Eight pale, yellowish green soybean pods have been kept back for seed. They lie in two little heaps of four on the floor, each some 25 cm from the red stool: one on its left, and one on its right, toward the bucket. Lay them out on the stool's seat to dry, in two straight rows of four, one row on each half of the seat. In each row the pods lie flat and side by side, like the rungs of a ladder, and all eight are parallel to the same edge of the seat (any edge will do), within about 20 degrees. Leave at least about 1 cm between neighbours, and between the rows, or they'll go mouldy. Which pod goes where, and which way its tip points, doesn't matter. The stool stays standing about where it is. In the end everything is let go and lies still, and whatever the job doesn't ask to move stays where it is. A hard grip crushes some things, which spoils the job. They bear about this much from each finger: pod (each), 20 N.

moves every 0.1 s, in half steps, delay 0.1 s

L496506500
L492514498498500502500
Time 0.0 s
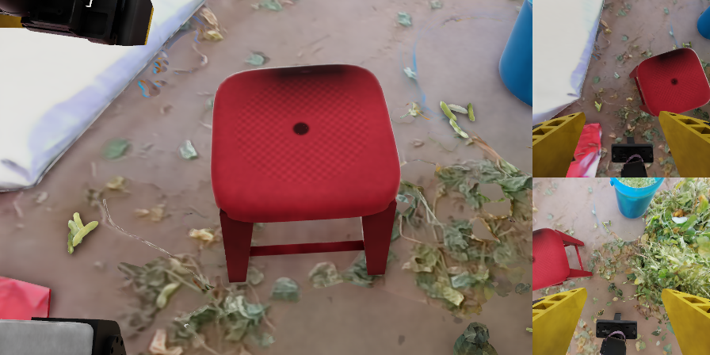C557 R591569306510588547597501476094 L456569340511587547597501476094

L482532497496498504460
L470544496496498506460
L460558494497498510464
L454560495497502512484
L460550496499504512492
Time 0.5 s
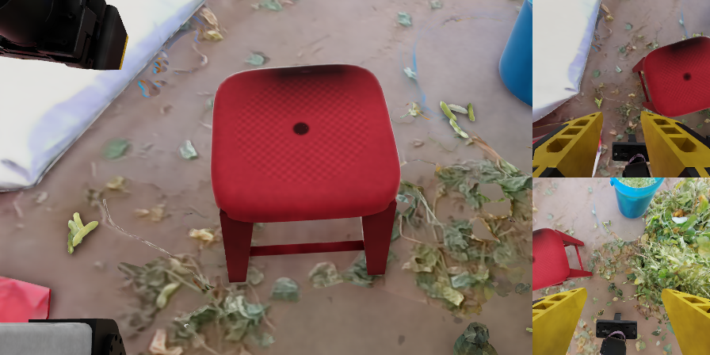C557 R591569306510588547597501476094 L452579340509591542598501478044

L458552499499506512500
L458556499497508512500
L454564497495510514500
L466540500497510512500
L468544500495512512500
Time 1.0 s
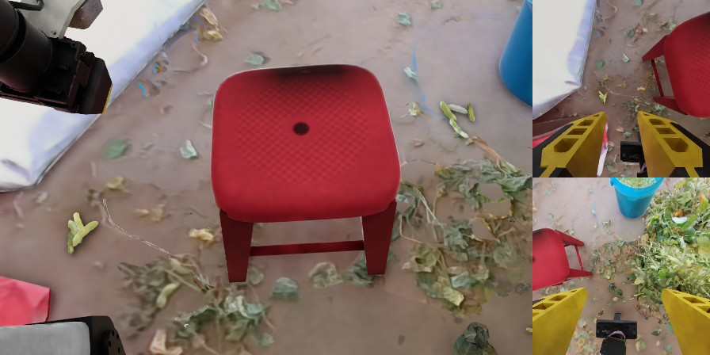C557 R591569306510588547597501476094 L443593338503594535597505476040

L464550502493514510500
L456574497487514511500
L466558496489512509500
L468556498489514509500
L466558500489516509500
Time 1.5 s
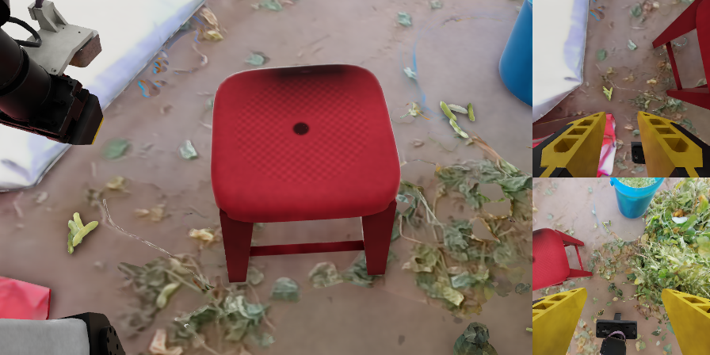C557 R591569306510588547597501476094 L437604338500596528595509471040

L460574496485516509500
L470560494486514507500
L470558496488516507500
L468560498488518505500
L462576494484518505500
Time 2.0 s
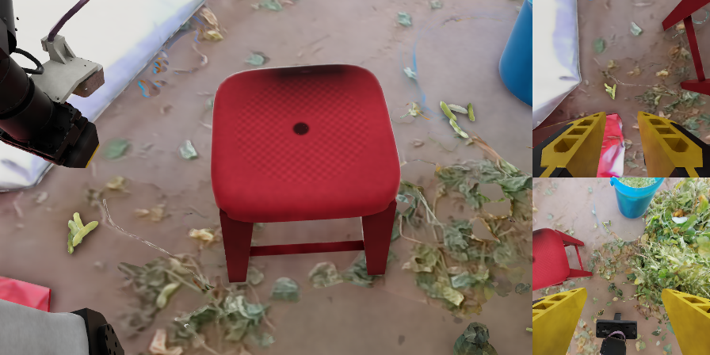C557 R591569306510588547597501476094 L431616338498598521592510463040

L472560494486514503500
L474558494486516503500
L472562496488518503500
L465580492484518501500
L475564487486514501500
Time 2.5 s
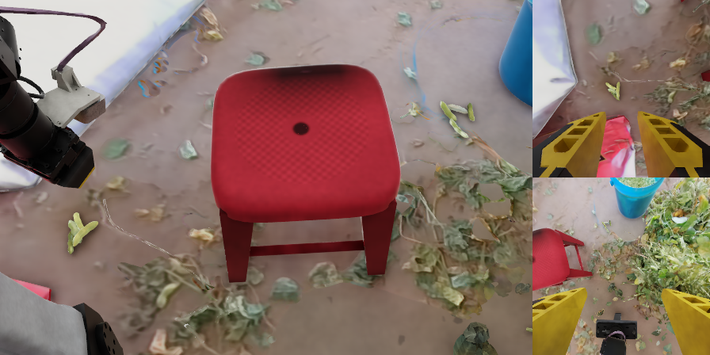C557 R591569306510588547597501476094 L424629338497599513589508455040

L477560491488514501500
L478562495490516501500
L474582494486516499500
L481566489488514497500
L483562491490514499500
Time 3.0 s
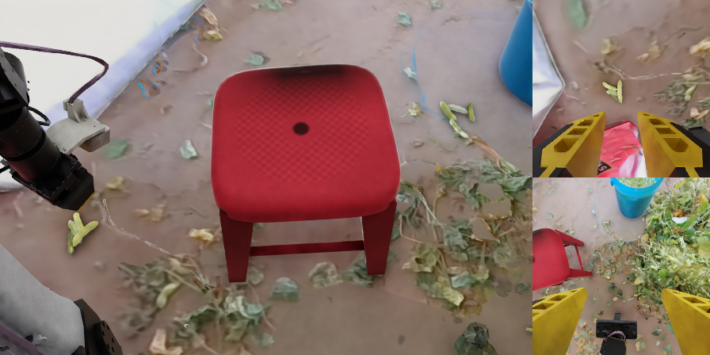C557 R591569306510588547597501476094 L420644337498600504585504448040

L486554493494512498500
L488560493492512498500
L493550486490508497500
L497540488494506498500
L497534490
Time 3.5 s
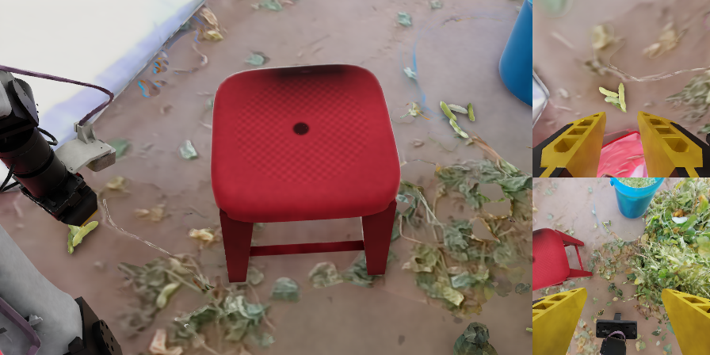C557 R591569306510588547597501476094 L417654337499600501582502443040

L499534488
L499532486494500496500
L501524486494500496500
L501522486494500496500
L503522484494500496500
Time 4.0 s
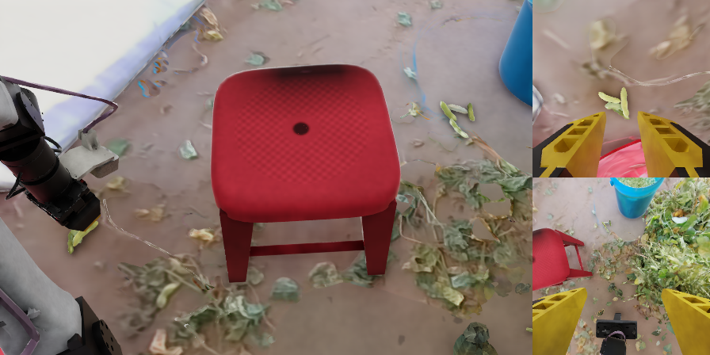C557 R591569306510588547597501476094 L416659338498600502582503443040

L505524482494500496500
L505524480492500496500
L505522482492502496500
L505516484494502496500
L505512482494500494500
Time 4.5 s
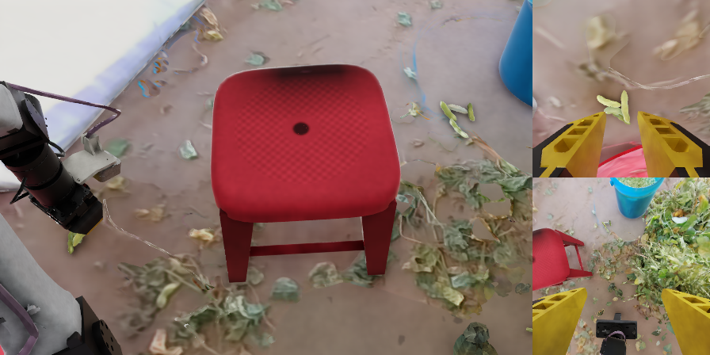C557 R591569306510588547597501476094 L416662338498600502582503442040

L507508482494500494500
L507508482492500494500
L507506482492500494500
L507508482492502494500
L507506484494502494500
L507504486494500496500
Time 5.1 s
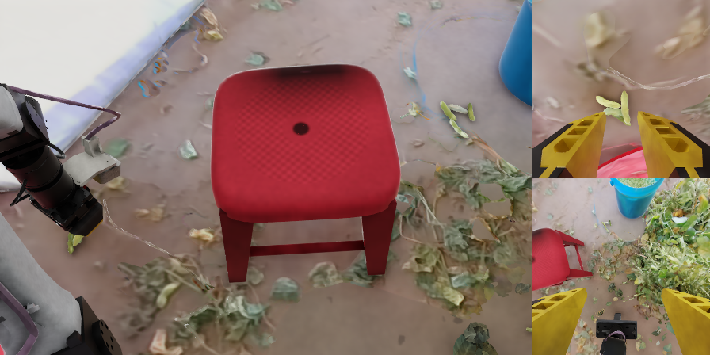C557 R591569306510588547597501476094 L416663337498600502582503442040

L507502490
L508500492
L506500494
L504500498
hold
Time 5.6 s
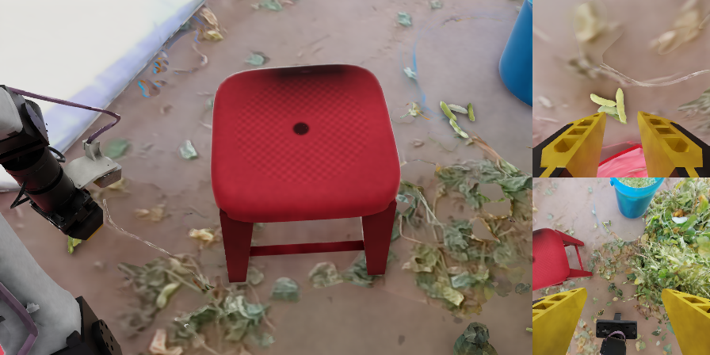C557 R591569306510588547597501476094 L416663336499600499582500442040

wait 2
L507496512
L509496517
L511494521
L509492523
L504498526
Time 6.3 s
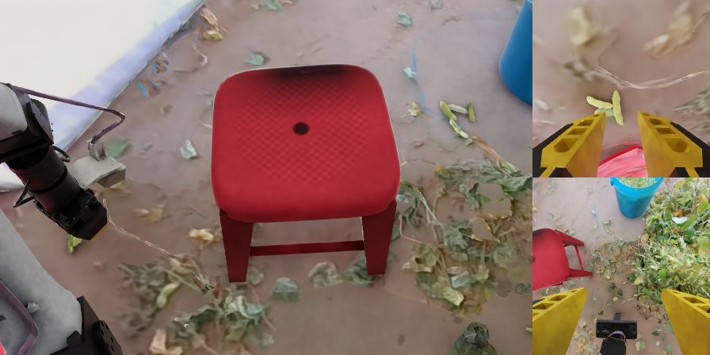C557 R591569306510588547597501476094 L418663336500600498581499442040

L501504522
L501510520
L499508522
L497502524506498502500
L494498526508500502500
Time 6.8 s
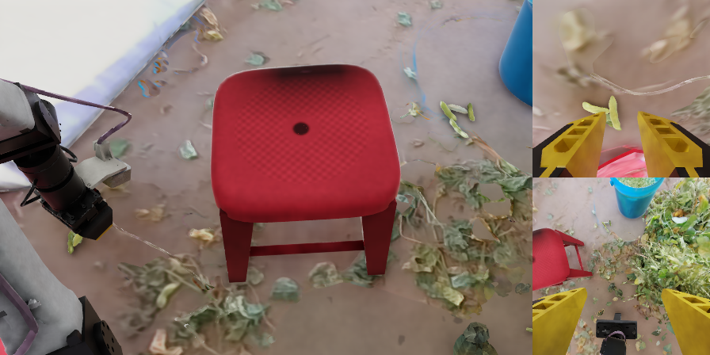C557 R591569306510588547597501476094 L420665336501600496581497442040

L492496527508500502500
L492496527508500504500
L491496525508500504500
L493496522508500504500
L493496520506500502500
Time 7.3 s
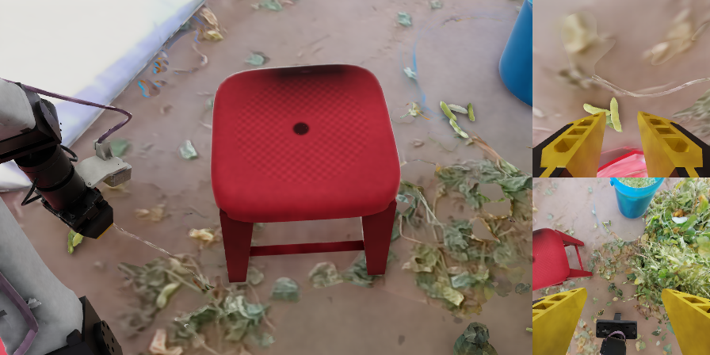C557 R591569306510588547597501476094 L419665337500600497582498442040

L495496516
L498498508
hold
L504502496
L504502496
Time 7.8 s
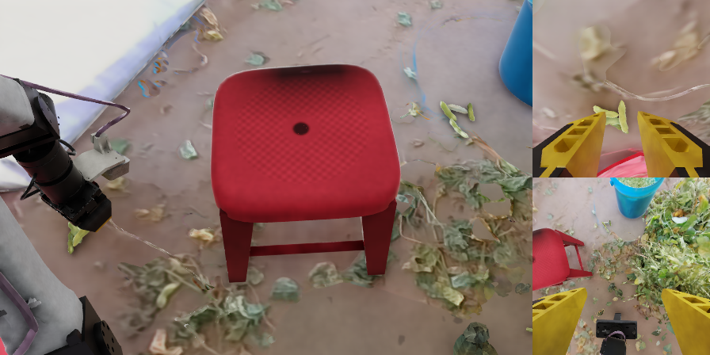C557 R591569306510588547597501476094 L419664340500600499582500442040

L502502496
L502502496
L502502496
L502502496
L502500496
hold
L502500496
hold
hold
L502500496
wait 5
L500504500500500500482
L500510500500500500482
L500514500500500500490
L498518500
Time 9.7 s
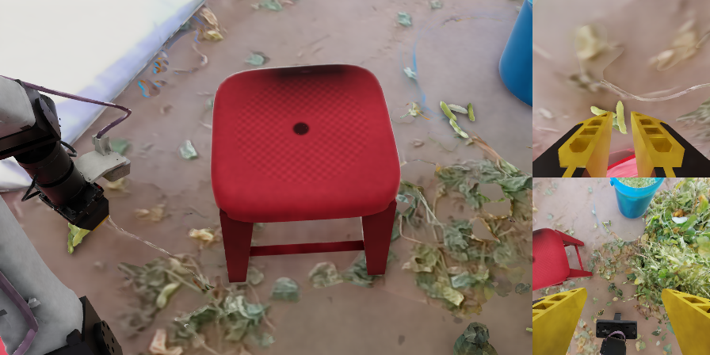C557 R591569306510588547597501476094 L419665339500600499582499442023

L498518504
L496516506
L496516508
L494516508502500502500
L496516508
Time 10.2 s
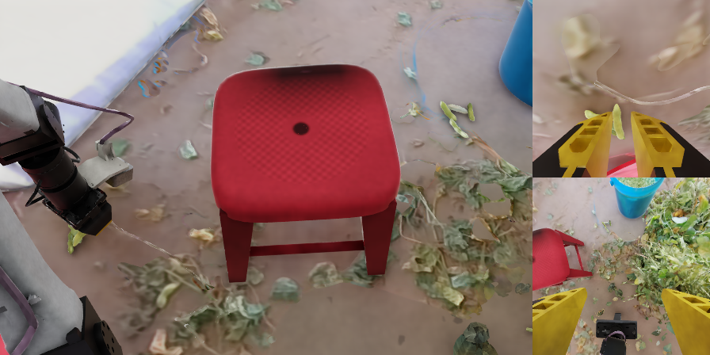C557 R591569306510588547597501476094 L419668338500600498582498442023

L496516508
L492512504500500504500
L488508503498500506500
L486506499496500508500
L482506495495500510500
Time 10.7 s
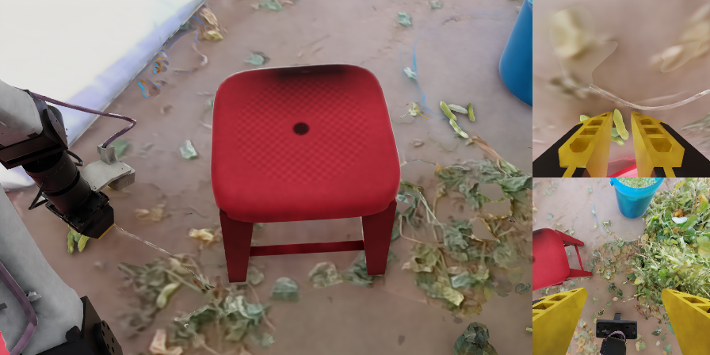C557 R591569306510588547597501476094 L420670338501600496582497442023

L484504497495500510500
L486502499496500508500
L486502499496500506500
L486502501498500506500
L488502501498500506500
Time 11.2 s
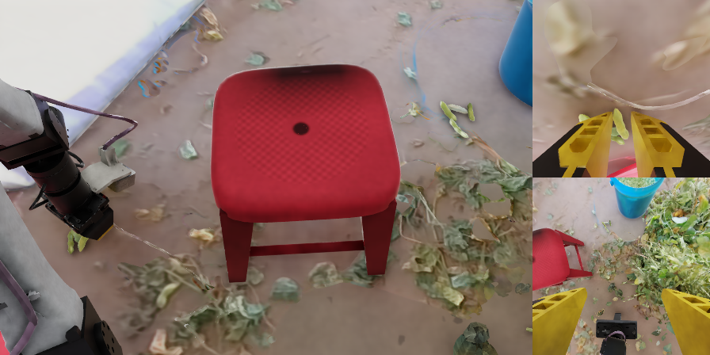C557 R591569306510588547597501476094 L419670337499600495582498442023

L488502501498500506500
L488502501
L488502501
L490500503
L500500500500500500500
hold
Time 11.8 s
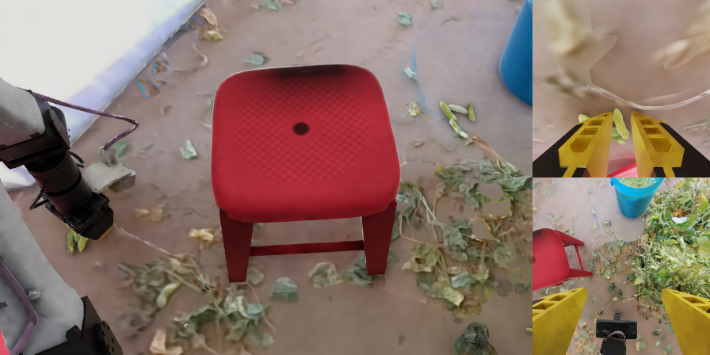C557 R591569306510588547597501476094 L419670337499600494581498442023

hold
hold
L500500500500500500486
L500500500500500500486
L502500500500500498493
L504500500
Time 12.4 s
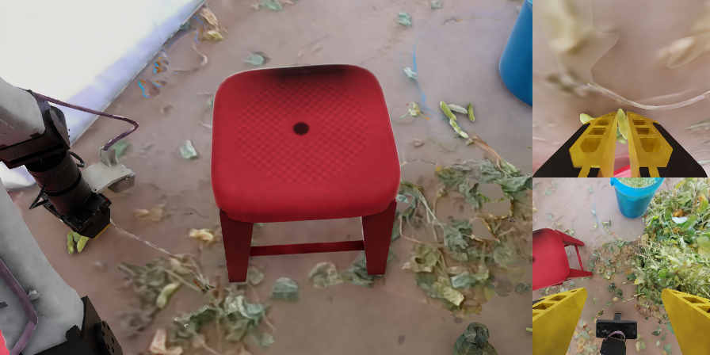C557 R591569306510588547597501476094 L418670337497600494581499442011

L504500500
L504500500
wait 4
R500506506 L500484504502500500500
R499510512500496500500 L498468508504500500500
R498526528498492500460 L500444508
R495538542498488500460 L499420512506500500500
R494554560498484498463 L499398518510502501500
R492560571498480498483 L503388520512504499500
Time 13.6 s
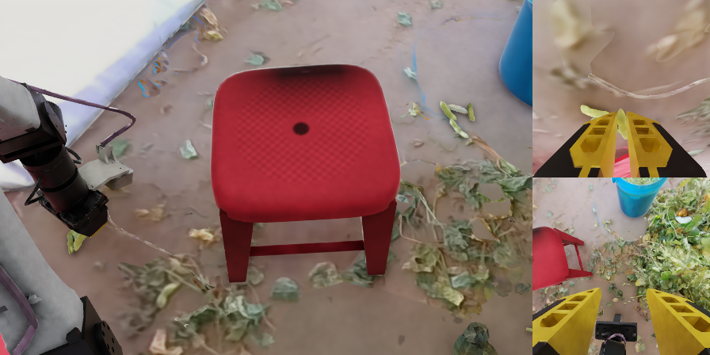C557 R590573309509588546598502478053 L419665337498600493581498442011

R496550568500482496490 L509402511508506498500
R496548572502482496500 L520406507506508496500
R496550574502480496500 L528406506504512496500
R493558577502480496500 L532398506506514496500
R496542558502484496500 L527418510506514496500
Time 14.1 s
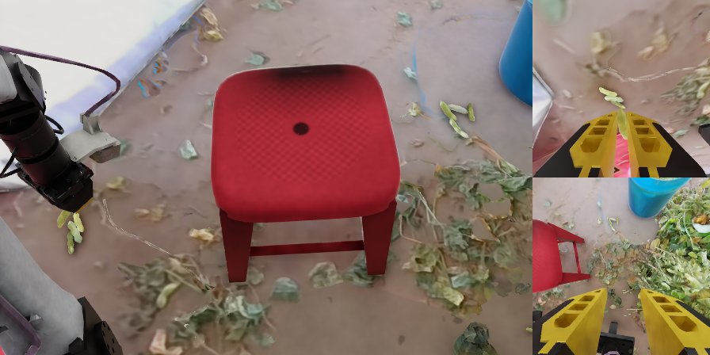C557 R589584321504590544599501489042 L419649339498600497580500440010

R494544558502484496500 L535422510506516496500
R494544562502482496500 L543422507506520494500
R490558571500478496500 L553412511508524494500
R491550555498482498500 L541422514510518495500
R491550555498482498500 L545424515510520495500
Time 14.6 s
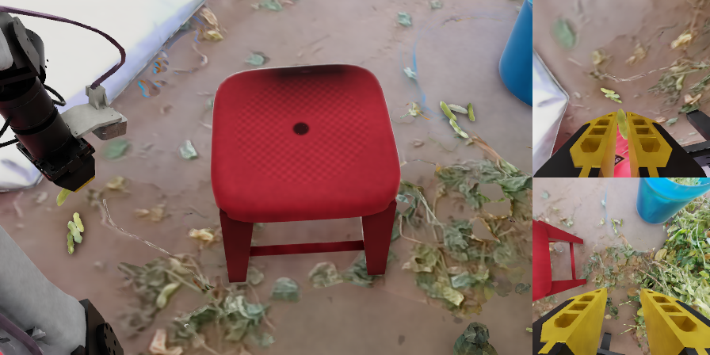C557 R588594332502591542600499498042 L425636341499600498574499433010

R490548559498482498500 L555428511508524496500
R486558569498480498500 L567422514508528494500
R487544557500484500500 L551432513510522495500
R490536561504482498500 L553434513510522493500
R490530567506482498500 L561438510508526494500
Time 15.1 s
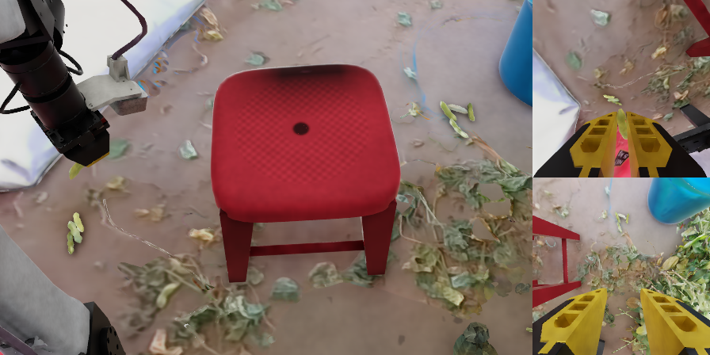C557 R587607340498593537600499507042 L435626344501600500564500424010

R487540579504478498500 L573430516510532493500
R488536563502482500500 L561440514510526493500
R486540559502482500500 L559442510510524493500
R488540561502482500500 L563444510510526493500
R484546575502480498500 L575438516510532493500
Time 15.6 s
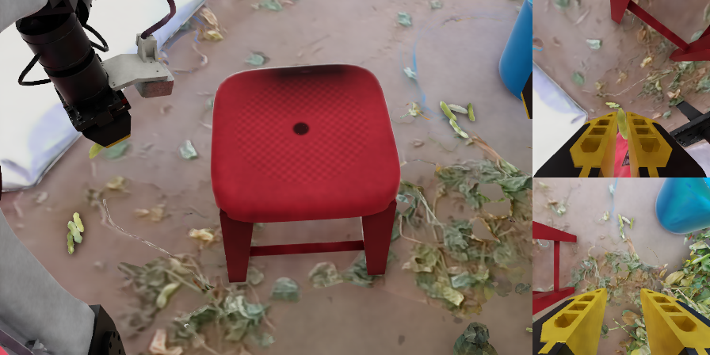C557 R586615350496593535599498516042 L445619346504600501552499415010

R486538559502484500500 L563448512510526493500
R483546553500484500500 L563454510508524492500
R485546555500482500500 L567462508506526492500
R484552571502480500500 L581458515506532492500
R483544555500484500500 L569468514506526492500
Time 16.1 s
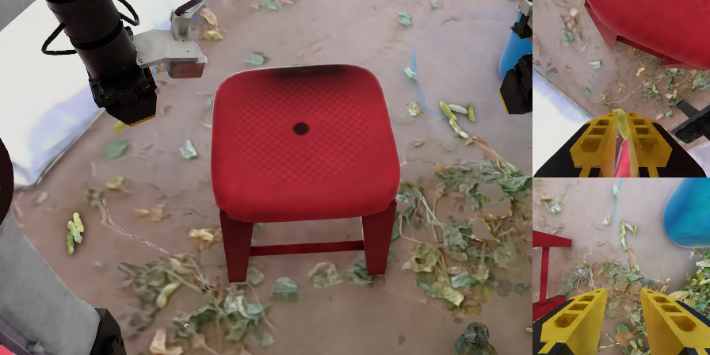C557 R585625361495594534597497524042 L457611349506600504538502407010

R481550549498484500500 L567472512504524492500
R481552551498484500500 L571474510502524492500
R484560565500482500500 L585468517504530492500
R485552545498486502500 L571474512504524492500
R482558539496486502500 L569478510504524492500
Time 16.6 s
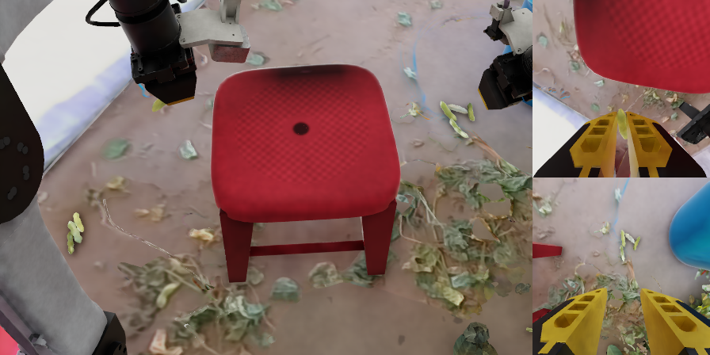C557 R584635372493594533595496531042 L471607353509599504522502402010

R480560541496486502500 L571480510502522494500
R479566555498484502500 L585476517504526492500
R478558535494486502500 L571480512504522492500
R477566521490486503500 L565486508502520492500
R479562513490488503500 L558488506502518494500
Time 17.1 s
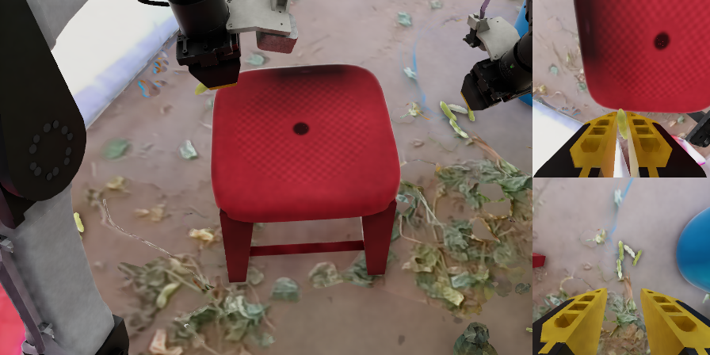C557 R583646381492594533593495537042 L484605356512599504508503400010

R481558519494488502500 L563488510502518494500
R483552511494490504500 L554490505502516494500
R482550503492492504500 L544494501502514494500
R482544501494494504500 L536496502502510496500
R482540501494494504500 L536496504502510496500
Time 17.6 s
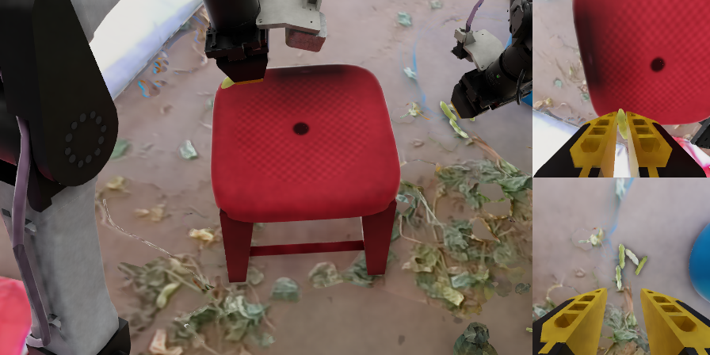C557 R582654385491595531591496540042 L492605357513599502501502400010

R482538501496494504500 L536496504502510496500
R484532503496494504500 L528494502502508496500
R484530501496496504500 L522496501502506496500
R486530503 L518498501504506496500
R486532501 L520502501504506494500
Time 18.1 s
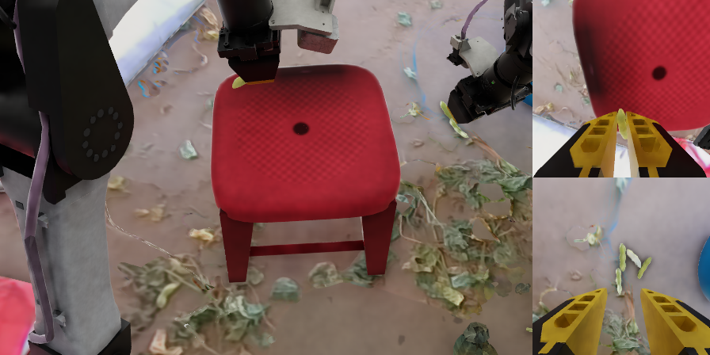C557 R582658385491595530591496541042 L495606358513599502498502400010

R484532501 L520504501504506494500
R486530501 L518508501504506496500
R484524501 L516506501502504496500
R486522501 L516502501504504496500
R484522497 L514500501504504496500
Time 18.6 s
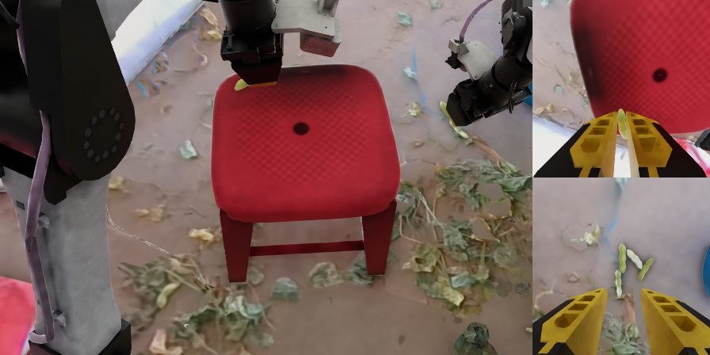C557 R582660386491595530591496541042 L496607358513599502497502400010

R484522497498496504500 L514500501504504496500
R484524497498496504500 L514500501502504496500
R484524495496496504500 L514500499502504496500
R485522491494496502500 L512500499502504496500
R489520491494496502500 L510500499
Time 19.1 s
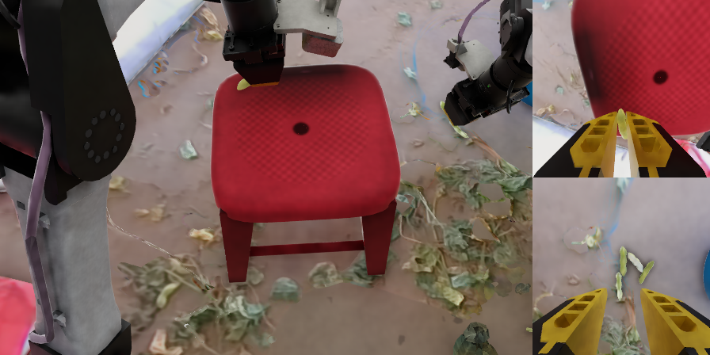C557 R581661386490595531591497541042 L497607358513599502496503400010

R496512494 L504498500
R502500496
R504494498
R504492502
R504490502
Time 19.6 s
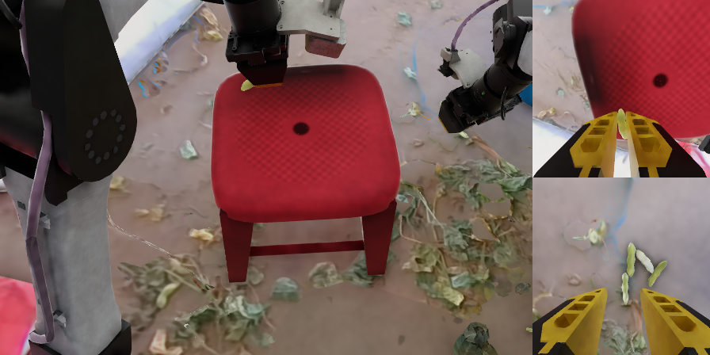C557 R579664385488595528590499543042 L498608358515599502495503400010

R504490504
R504494504
R504494504
R502496502
hold
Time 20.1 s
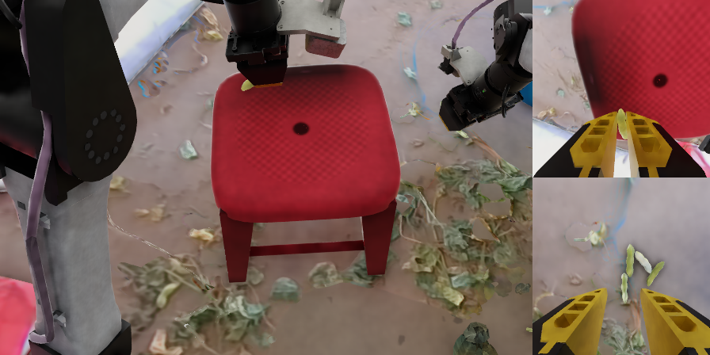C557 R579663386488595528590498543042 L498608358515599502495503400010

hold
hold
R504506498500502498486 L498502498
R504512494498502496486 L498506498498500502500
R506516494498502496492 L496508498
R508520492 L498506500498500504500
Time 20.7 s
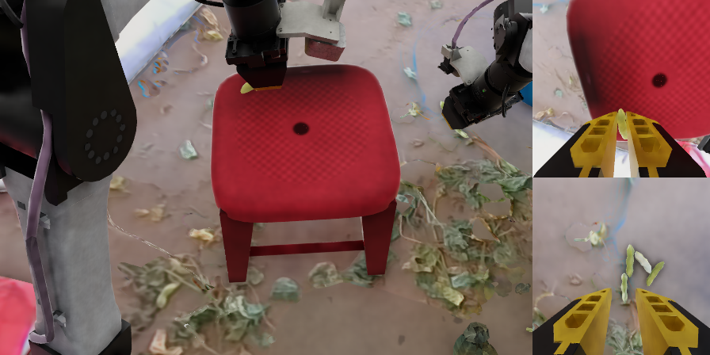C557 R579663386488595528590498543030 L498608358514599501495502400010

R510524493496502494500 L496512500496500504500
R508524494496502494500 L496512502496500504500
R508524496498502494500 L496516502494500504500
R508528496 L496522500492500506500
R508526498 L496522500492502506500
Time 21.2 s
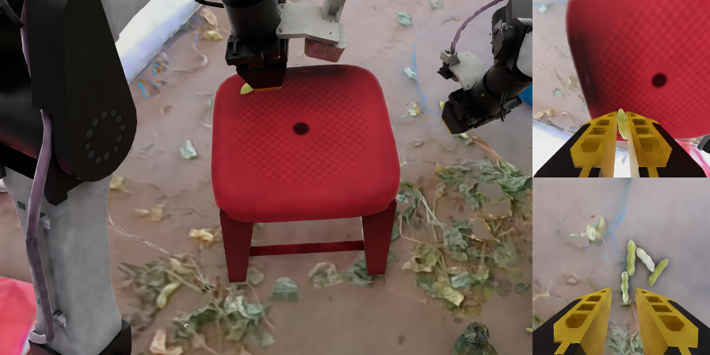C557 R580665385489596527590498543030 L498609358514599501495502400010

R508530496 L496524500492502506500
R506532494 L496522500492500506500
R506536492496500496500 L498522500492500506500
R506538492494500496500 L498524500492500506500
R506538492496500496500 L496522502492500506500
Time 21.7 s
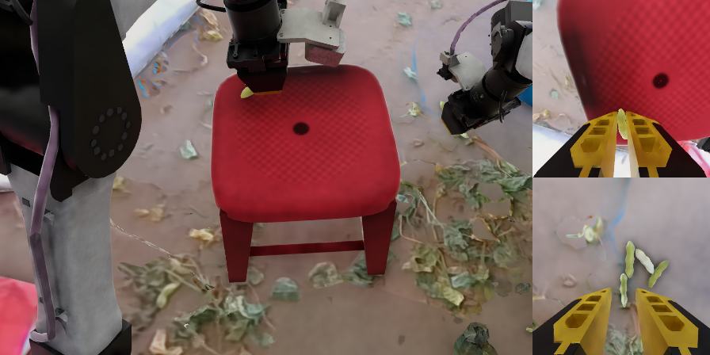C557 R580666385489596527590498543030 L498611357513599499494499400010

R506532496 L496518502494500506500
R506522500 L496514502496500504500
R506522500 L496512502
R506522498 L496512502
R506522496 L496512502
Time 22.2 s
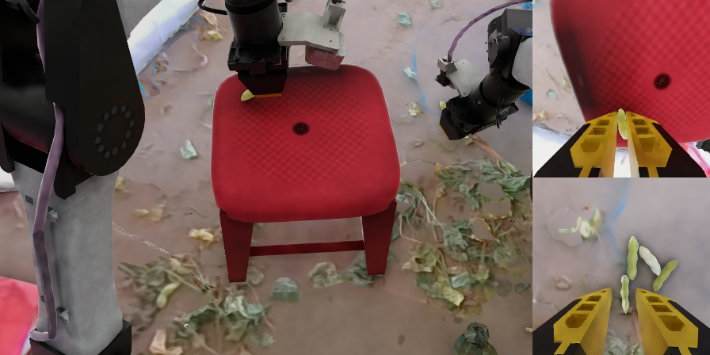C557 R580669385489596527590498543030 L498612357513599497494498400010

R506522494 L496512502
R504522494 L496510502
R504522492 L498510502
R506522494 L498506502
R506520492 L496504504
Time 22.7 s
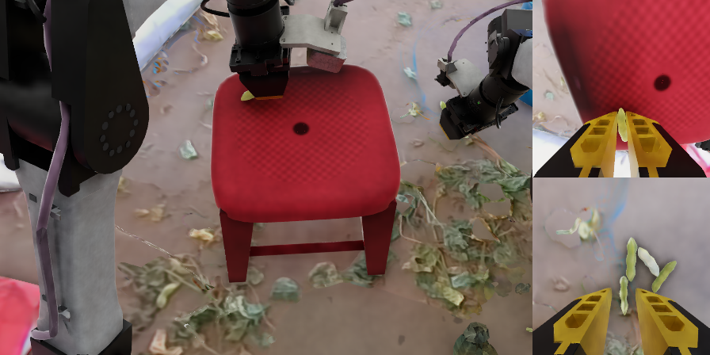C557 R580670385490596527590497543030 L498613357512599496494496400010

R500500500500500500500 L500500500500500500500
L500500500
R500498500
R502496498
R502496498
R500494498
R500492496
R500490496
R500488496
R498486496
R500484496
R500484496
R500484496500500500478 L500500500500500500518
R498484496500500500478 L500500500500500500518
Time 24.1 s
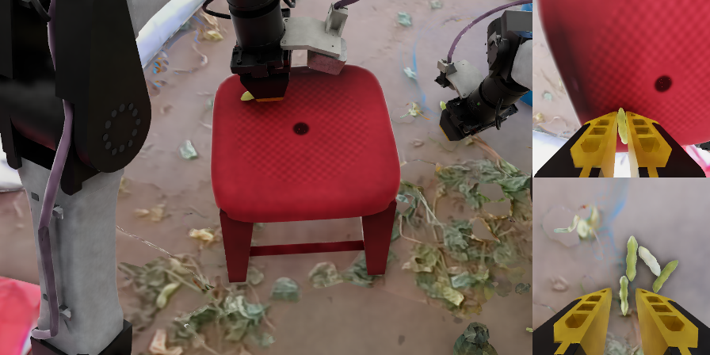C557 R580670385489596527590498543025 L498614357511599495494496400013

R500484496500500498489 L500498500500500500511
R504484498
R506484498 L500498504
R506484498 L500498504
R504484498 L500498504
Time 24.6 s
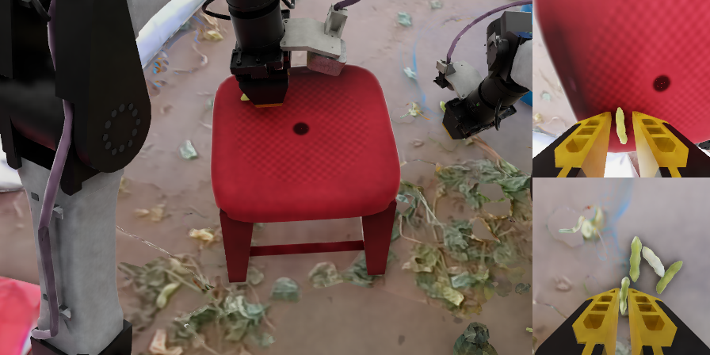C557 R579670385488596527590499544010 L498614356511599494494495400027

R504484498 L500498504
R504486498 L500498504
R502486500 L500498504
R500486502 L500498504
R496486504 L500498504
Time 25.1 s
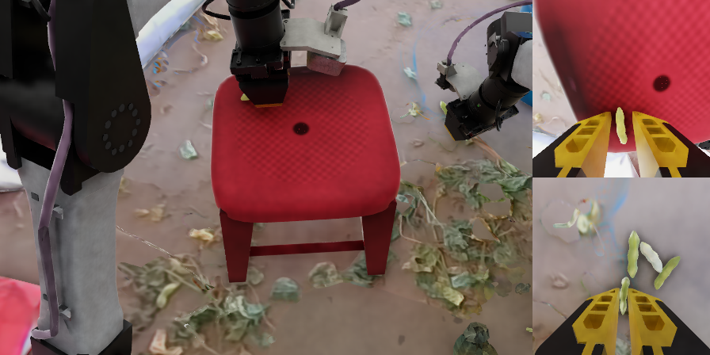C557 R580670384491596526590497543010 L498614356511599494494495400027

R496486506 L500498504
R496486508 L500498504
R498486508 L500498504
R497486510 L500498504
R497486512
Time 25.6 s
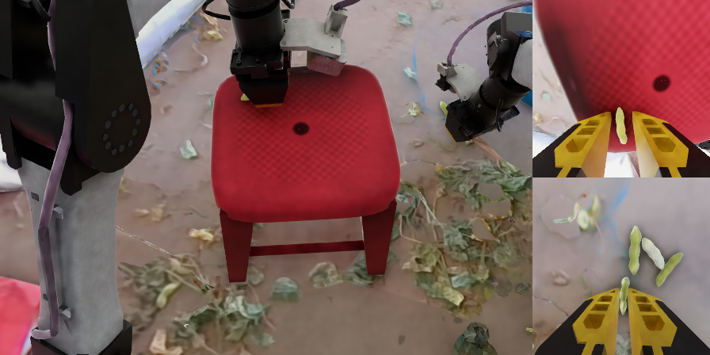C557 R580670383491597524590497543010 L498614356511599494494495400027

R497490510
R498496508
R498496508
R498496508
R498498506
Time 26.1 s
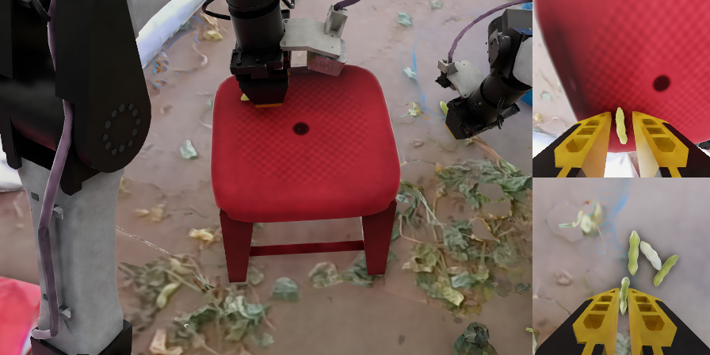C557 R580669383490596526590497543010 L498614356511599494494495400027

hold
hold
hold
L502498494
L502498494
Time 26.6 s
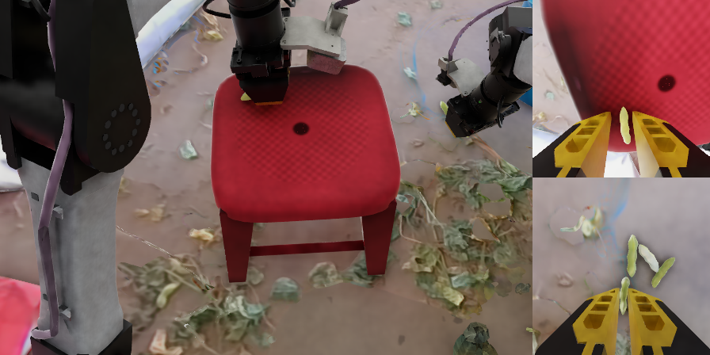C557 R580668384490596527590497543010 L498614358511599496494497400027

L502498494
L500500494
R500504498 L500500492
R500504498 L500502492
R500502498 L500502492
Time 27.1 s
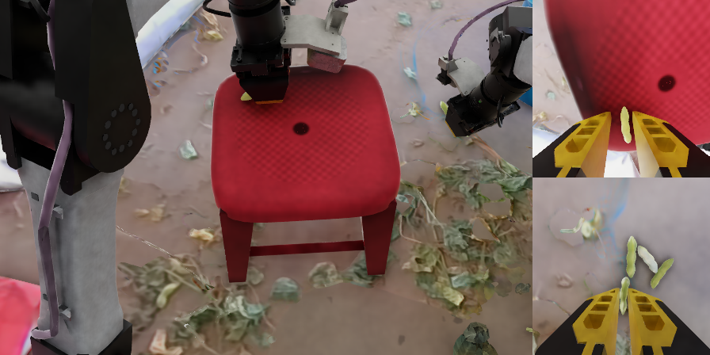C557 R580668384490596527590497543010 L498613358511599497494497400027

R500504496 L500502494
R500502498 L502502496
R500502498 L502502496
R500502498
R502502498
R502484502502500500500 L500484498502500498500
